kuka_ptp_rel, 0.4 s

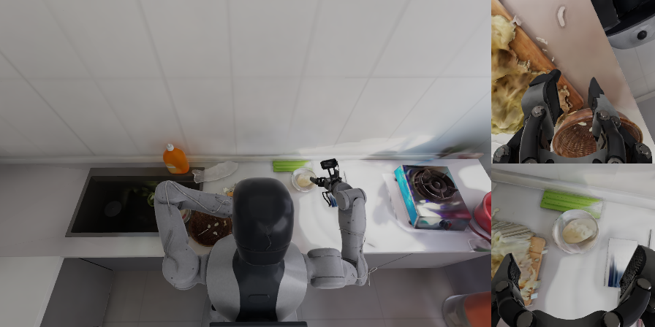R joints -77 -51 112 -124 -38 -3 79, 459 -352 292, 78 20 -59, 24 -97 -2, 121. L joints -6 -67 18 -119 20 -23 -60, 219 2 123, -10 -17 -98, -86 51 0, 29. Camera -147 36 1379, 53 -1 -85, -1 -100 0

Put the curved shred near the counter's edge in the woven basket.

L: PTP_REL {A1 9.18, A2 -13.03, A3 0.89, A4 12.42, A5 5.90, A6 0.93, A7 -1.08}
L: GRIP(30.5)
